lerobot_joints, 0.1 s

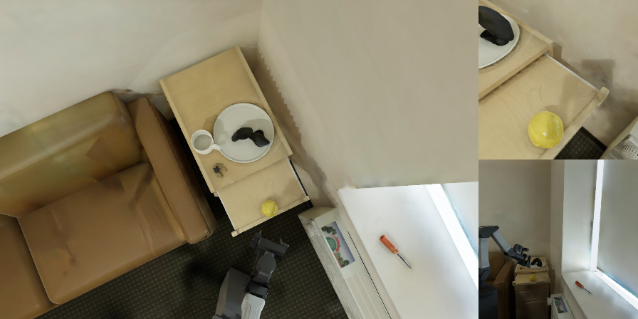R joints 5 92 35 23 1 0, 391 30 146, 83 6 -55, 7 -100 0, 74. Camera 465 198 1503, 11 5 -99, 42 -91 0
{"j1.pos": 4.6, "j2.pos": 91.7, "j3.pos": 35.2, "j4.pos": 22.9, "j5.pos": 0.6, "j6.pos": 0.3, "grip.pos": 100}

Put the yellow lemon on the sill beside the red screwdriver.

{"j1.pos": 5.7, "j2.pos": 105.3, "j3.pos": 31.1, "j4.pos": 43.8, "j5.pos": 0.3, "j6.pos": 0.2, "grip.pos": 100}
